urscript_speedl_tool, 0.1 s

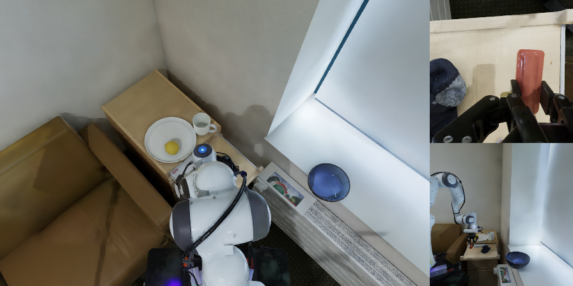R 2 1231 373, 8 99 -11, -78 0 -62, 28. Camera 1290, 2 90 44, 100 -2 0

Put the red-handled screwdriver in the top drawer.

speedl(in_tool([-0.014, 0.000, 0.112, 0.00, 0.00, 0.00]), a=5)
rq_move(255)
